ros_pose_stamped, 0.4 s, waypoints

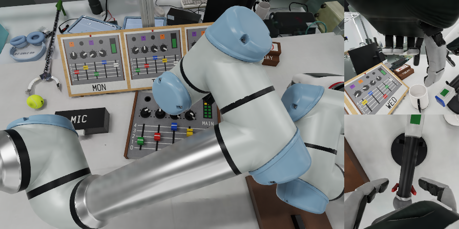R 429 -455 206, -13 -9 -99, 94 -34 -9, 49, tips 29 100 208, 31 162 208, 11 102 144, -14 105 142, -31 108 141. L 509 -259 281, 15 -14 -98, 69 -70 20, 60, tips -32 87 216, -35 159 216, -14 98 148, 10 103 143, 26 109 141. Camera 157 -4 779, 46 -5 -89, -12 -99 0
right_pose: {position: {x: 0.4289, y: -0.4546, z: 0.2056}, orientation: {x: 0.815, y: 0.575, z: -0.080, w: 0.000}}
right_gripper: {position: 0.0491}
right_thumb: {thumb_x: 0.0288, thumb_y: 0.0997, thumb_z: 0.2078}
right_index: {index_x: 0.0306, index_y: 0.1617, index_z: 0.2082}
right_middle: {middle_x: 0.0109, middle_y: 0.1022, middle_z: 0.1441}
right_ring: {ring_x: -0.0140, ring_y: 0.1046, ring_z: 0.1422}
right_little: {little_x: -0.0314, little_y: 0.1079, little_z: 0.1413}
left_pose: {position: {x: 0.5091, y: -0.2594, z: 0.2806}, orientation: {x: 0.920, y: 0.378, z: 0.041, w: 0.094}}
left_gripper: {position: 0.0598}
left_thumb: {thumb_x: -0.0325, thumb_y: 0.0870, thumb_z: 0.2157}
left_index: {index_x: -0.0354, index_y: 0.1595, index_z: 0.2157}
left_middle: {middle_x: -0.0145, middle_y: 0.0978, middle_z: 0.1479}
left_ring: {ring_x: 0.0097, ring_y: 0.1034, ring_z: 0.1433}
left_little: {little_x: 0.0264, little_y: 0.1087, little_z: 0.1408}

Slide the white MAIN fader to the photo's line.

right_pose: {position: {x: 0.4399, y: -0.4107, z: 0.2470}, orientation: {x: 0.687, y: 0.725, z: -0.033, w: -0.030}}
right_gripper: {position: 0.0572}
right_index: {index_x: 0.0305, index_y: 0.1613, index_z: 0.2081}
left_pose: {position: {x: 0.5092, y: -0.2596, z: 0.2807}, orientation: {x: 0.920, y: 0.378, z: 0.041, w: 0.094}}
left_gripper: {position: 0.0652}
left_thumb: {thumb_x: -0.0324, thumb_y: 0.0871, thumb_z: 0.2156}
left_index: {index_x: -0.0353, index_y: 0.1593, index_z: 0.2157}
left_little: {little_x: 0.0264, little_y: 0.1087, little_z: 0.1406}
